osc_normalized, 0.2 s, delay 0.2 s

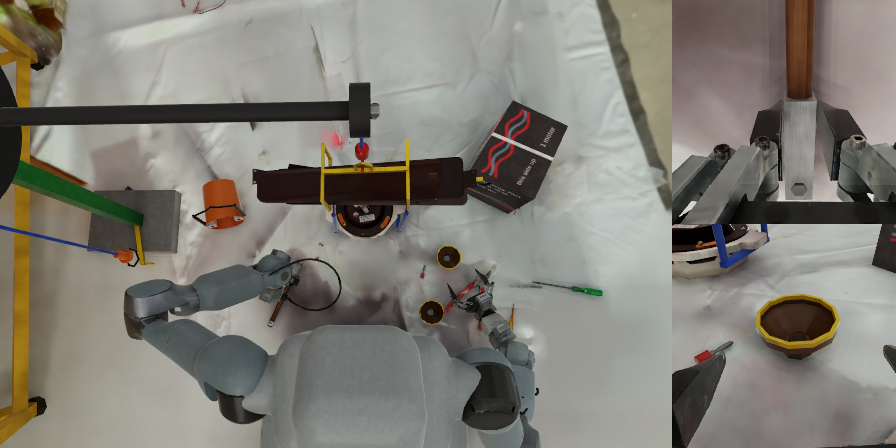R 244 -316 72, 83 41 -38, 45 -89 1, 101. L 236 250 27, -1 0 -100, 41 91 -1, 20. Camera 127 -7 1591, 19 7 -98, 1 -100 -6

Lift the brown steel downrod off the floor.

[0.000, 0.000, 0.000, 0.000, 0.000, 0.000, -0.99, 0.008, 0.047, 0.056, -0.088, -0.057, 0.162, 1.00]
